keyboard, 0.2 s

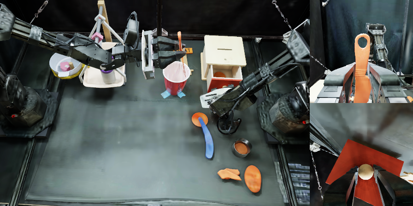R 265 758 523, 34 64 69, -91 41 6, 23. L 74 492 473, 98 -19 2, 1 -1 -100, 19. Camera 812, 0 85 52, 100 0 0

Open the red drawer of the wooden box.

R> s7 x8 L> x19
